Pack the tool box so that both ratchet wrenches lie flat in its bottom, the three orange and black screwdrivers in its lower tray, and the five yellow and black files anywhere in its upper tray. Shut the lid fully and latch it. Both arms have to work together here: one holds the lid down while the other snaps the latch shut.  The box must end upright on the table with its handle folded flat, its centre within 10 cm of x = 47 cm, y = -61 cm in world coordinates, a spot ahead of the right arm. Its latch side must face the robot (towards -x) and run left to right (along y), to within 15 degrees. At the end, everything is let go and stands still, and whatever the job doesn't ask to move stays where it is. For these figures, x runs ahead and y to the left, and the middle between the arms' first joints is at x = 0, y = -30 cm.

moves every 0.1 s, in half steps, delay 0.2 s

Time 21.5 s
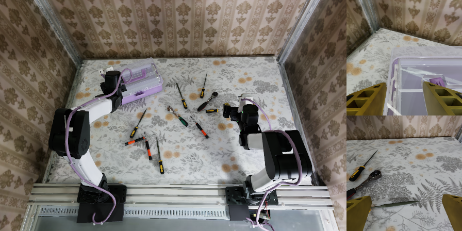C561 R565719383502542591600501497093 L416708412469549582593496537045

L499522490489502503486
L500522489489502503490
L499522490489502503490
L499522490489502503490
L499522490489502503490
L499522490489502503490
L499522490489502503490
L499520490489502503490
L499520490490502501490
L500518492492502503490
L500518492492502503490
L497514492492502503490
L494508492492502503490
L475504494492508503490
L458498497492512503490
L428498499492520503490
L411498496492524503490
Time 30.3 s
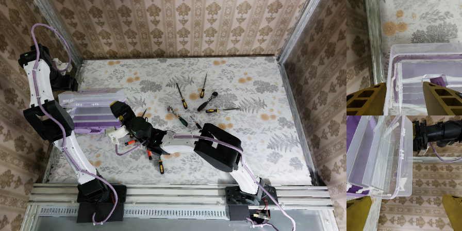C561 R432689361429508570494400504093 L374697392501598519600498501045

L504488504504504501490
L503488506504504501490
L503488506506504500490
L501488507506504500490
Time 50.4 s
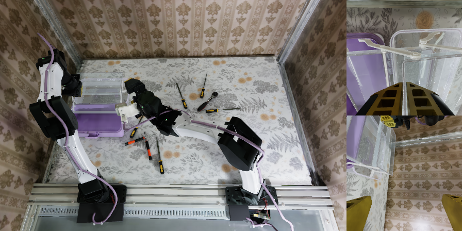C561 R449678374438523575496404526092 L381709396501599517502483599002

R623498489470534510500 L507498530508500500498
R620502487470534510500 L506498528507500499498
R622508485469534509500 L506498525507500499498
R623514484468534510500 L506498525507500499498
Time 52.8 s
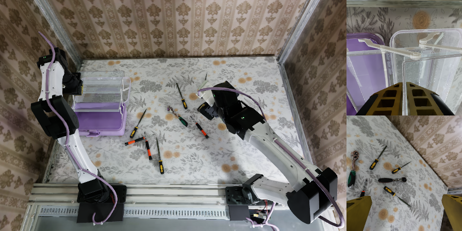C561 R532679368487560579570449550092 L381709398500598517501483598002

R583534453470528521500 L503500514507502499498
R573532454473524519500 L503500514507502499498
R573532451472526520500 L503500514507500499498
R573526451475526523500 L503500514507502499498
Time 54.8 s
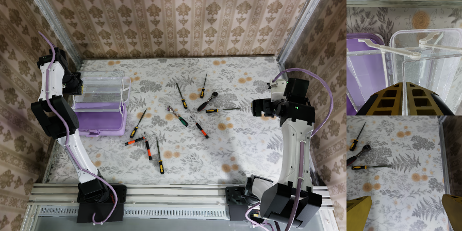C561 R584685359505579561600492502092 L381709398500598518501482598002

R503506472489508514500 L501500513506502500498
R496506473490504513500 L501500513506502500498
R491506475492502511500 L501500513
R487506476493500510500 L500500511
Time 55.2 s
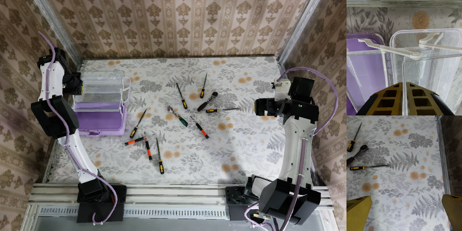C561 R587685359505580560600495498092 L381709398500598518501482598002

R486506477492500509500 L500500511
R487506476492502509500 L500500511
R487506476492502509500 L501500510
R487506476492502509500 L501500510
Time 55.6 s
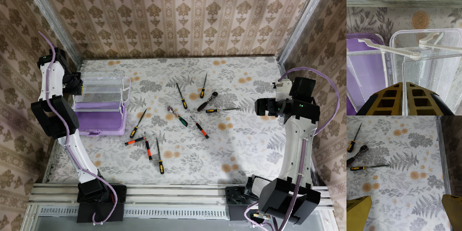C561 R587685359504580559600496498092 L381709398500598518501482598003

R487506476492500509500 L501500510
R489506477492500509500 L501500510
R489504480493500507500 L501500510
R490502482494502506500 L501500510
R491502483494502506500 L501500510
R491502483494500506500 L501500510
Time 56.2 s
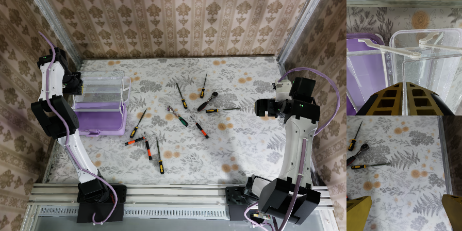C561 R587685358503581558600497498092 L381709398500598518502482598003

R491502483496500504500 L501500510
R491502483496500504500 L501500510
R491504483496500504500 L500500508
R491504483496500504500 L500500508
R491504483496500504500 L500500508
R491504483496500504500 L500500508
R491502483496500504500 L500500508
R491502486496500504500 L500500508
R493500487 L500500508
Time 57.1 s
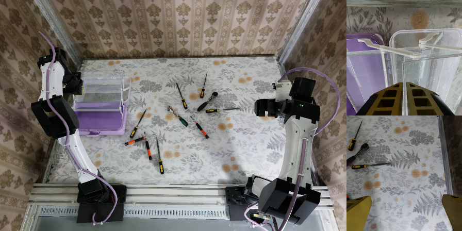C561 R587685358503582558600498498092 L381709399500598518502482598003

R496500490 L500500508
R494498492 L500500508
R494498492 L499500507
R494498492 L500500506
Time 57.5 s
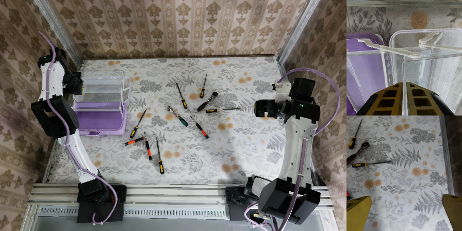C561 R586686357502582557600498498092 L381709399500598519502481598003

R496498493 L499500504
R497498492 L499500504
R494498492 L499500504501500499522
R494498492 L499500504501500499522
R497498492 L500500494499500499516
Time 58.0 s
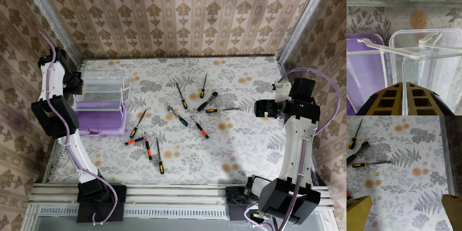C561 R586686357502582557600498498092 L381709400500598520502480598005

R497498492 L500502472489498497500
R496498490 L500502463484498499500
R494498492 L500504458483498497500
R496498493 L501504456482498499500
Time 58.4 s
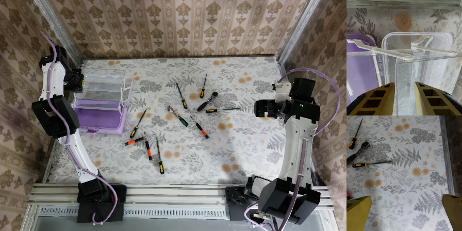C561 R586686357502582557600498498092 L381709405500596528503472596023

R497498492 L500504455482498499500
R497498492 L501494453482498499500
R497498492 L500482452484498499500
R496498493 L501452450487498499500
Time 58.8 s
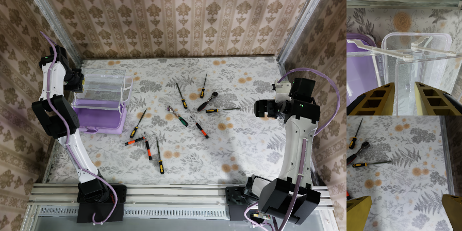C561 R586686357502582557600499498092 L381709406500596529503471596023

R496498493 L500424449492498500500
R496498493 L507394445494498503500
R496498493 L512374442497500503500
R496496493 L541386428492504503500
R497496494 L567402415484508502500
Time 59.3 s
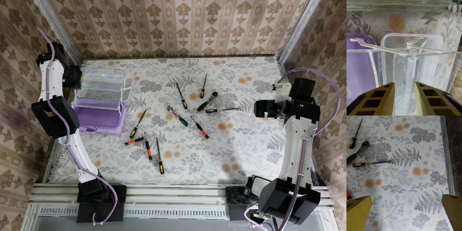C561 R586686357502582557600499498092 L381703408499594533504467594023

R497496494 L563430408479506502500
R497496494 L567446409477508503500
R497496494 L564456409479508504500
R497496494 L573464406479508507500
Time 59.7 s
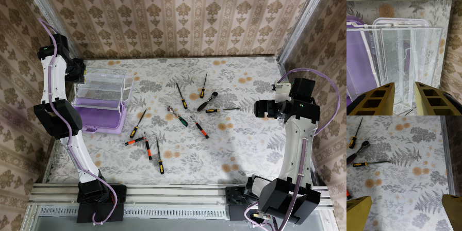C561 R586686357502583556600499498092 L391693408501593536510464593023

R497496494 L580470405477510509500
R497496494 L574472410480510511500
R497496494 L565474415482508513500
R499496496 L529474422483502514500
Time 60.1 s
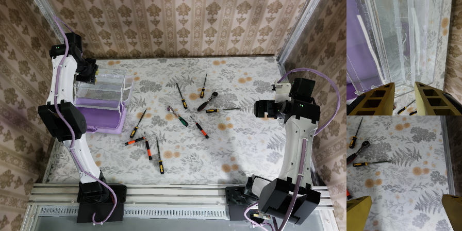C561 R586686356502583556600499498092 L406691404505594534519466592023

L526472425486502514500
L531472426485502516500
L548472423485506516500
L529470428485504516500
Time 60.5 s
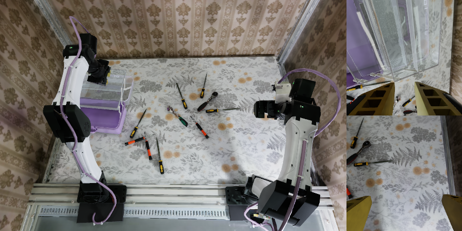C561 R586685356502582557600499498092 L418692402507595532526467591023

L524474425485502516500
L521476425485502518500
L531478423483504520500
L545488421482508521500
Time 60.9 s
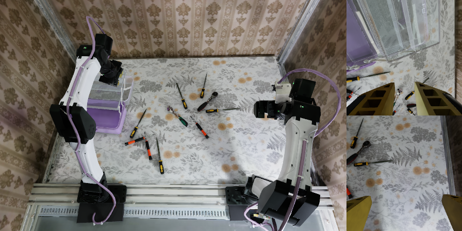C561 R586685356502582557600499498092 L431692400508595531533468589023

L542498421478510523500
L526506425476508524500
L519522429472506526500
L517538435469506528500
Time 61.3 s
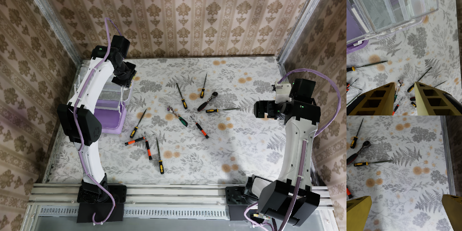C561 R586685356502582557600499498092 L446692397510595530542468585023

L517548438466508531500
L518548436471510533500
L517540438473510533500
L515534439478510531500
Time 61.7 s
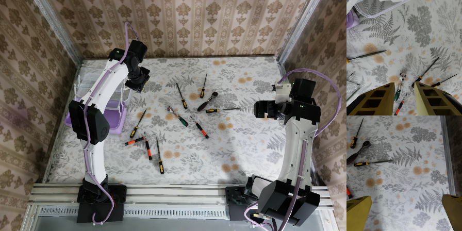C561 R586685356502582557600499498092 L459699394509597524550475583023

L490520451480504528500
L488522455482504530500
L494522460485506530500
L511530458486510531500
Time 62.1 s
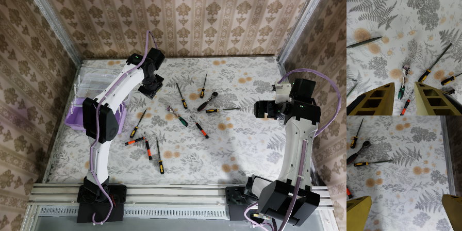C561 R586685356502582557600499498092 L470706390506598519558481579023

L495520456487508530500
L496520459487508530500
L496520467490506530500
L501528470492508531500
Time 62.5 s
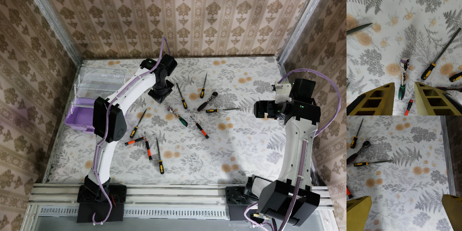C561 R586685356502582557600499498092 L479712387504599517564484575023

L491524466489506531500
L484516468490506530500
L476504476492504528500
L472502478493502530500
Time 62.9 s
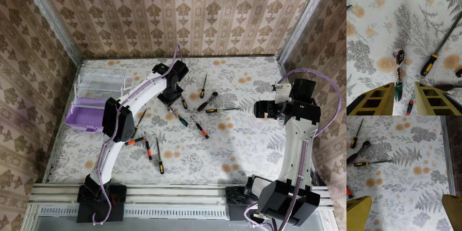C561 R586685356502582557600499498092 L489719386503599516570487570023

L470504473490504530500
L462506468489502531500
L453502468489502531500
L446498469487500533500
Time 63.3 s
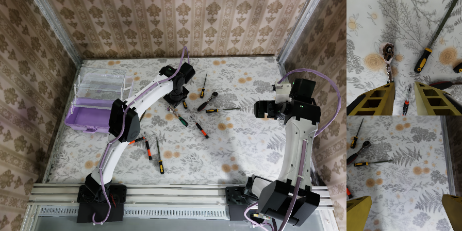C561 R586685356502582557600499498092 L495721386503598518572485568023

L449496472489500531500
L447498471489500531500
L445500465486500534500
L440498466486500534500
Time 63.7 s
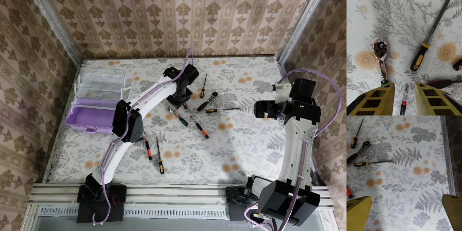C561 R586685356502582557600499498092 L498723386504598519574485566023

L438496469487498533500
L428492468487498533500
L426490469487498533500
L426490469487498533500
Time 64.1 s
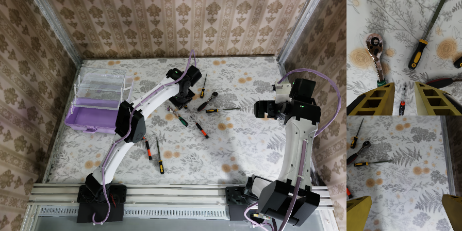C561 R586685356502582557600499498092 L500724386503598518575485565023

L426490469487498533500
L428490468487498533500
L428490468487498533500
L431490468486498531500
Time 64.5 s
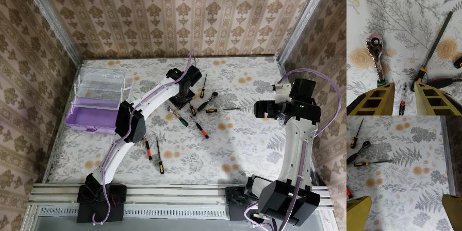C561 R586685356502582557600499498092 L500724386503598519575485565023

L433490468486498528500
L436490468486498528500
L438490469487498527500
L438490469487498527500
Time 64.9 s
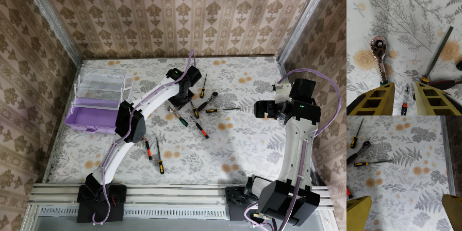C561 R586685356502582557600499498092 L499724386501598519575487565023

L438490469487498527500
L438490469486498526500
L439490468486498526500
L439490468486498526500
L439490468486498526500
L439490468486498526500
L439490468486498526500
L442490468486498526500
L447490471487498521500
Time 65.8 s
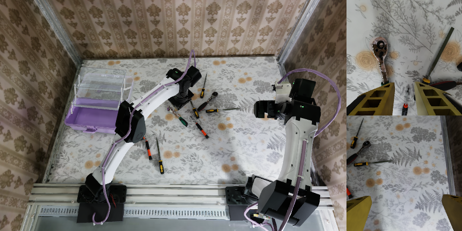C561 R586685356502582557600499498092 L498724386499598519575488565023

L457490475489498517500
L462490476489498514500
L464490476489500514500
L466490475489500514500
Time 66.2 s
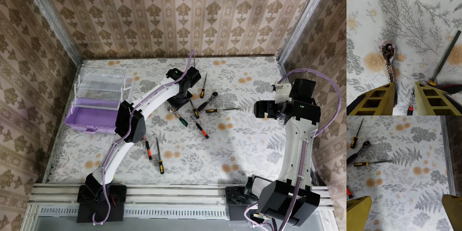C561 R586685356502582557600499498092 L496724385495598518575492565023

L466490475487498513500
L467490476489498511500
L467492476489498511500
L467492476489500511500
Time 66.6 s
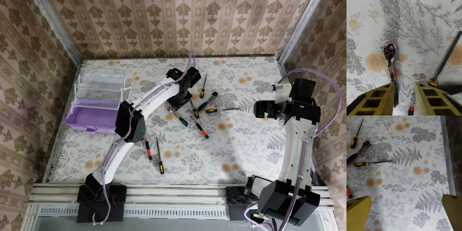C561 R586685356502582557600499498092 L495724385494598518575492566023

L467492476489500511500
L467496476489498511519
L469500475489498511519
L469508475489498511511
L469516475489498511500
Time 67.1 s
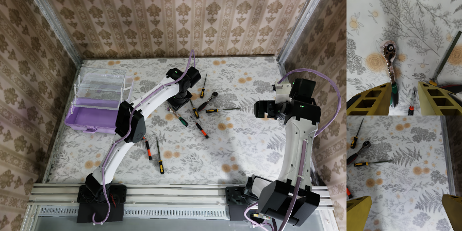C561 R586685356502582557600499498092 L495724385494598518575492566037

L470522479490498510500
L474520483492498509500
L477520486493498507500
L479520487494498506500
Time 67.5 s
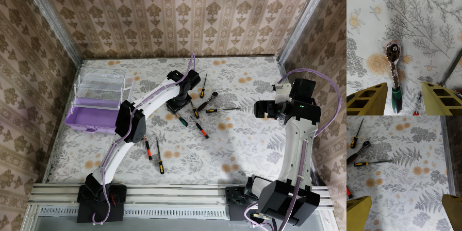C561 R586685356502582557600499498092 L494729383492598515575496566042

L476528485493498507500
L476528485493496507500
L480518486494498506500
L480514486494498506500
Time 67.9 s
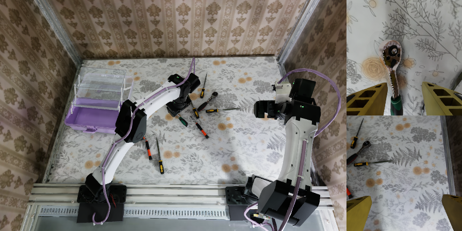C561 R586685356502582557600499498092 L494734383492599515575497566042

L479514485494498506500
L477518486494498506500
L479516487494496506500
L479504487494498506500
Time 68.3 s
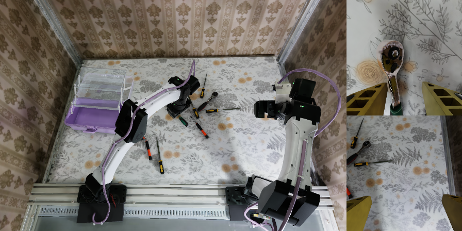C561 R586685356502582557600499498092 L494737383492599515575496566042

L477504486493498507500
L477508483493498507500
L476508482493498507500
L476508482492498509500
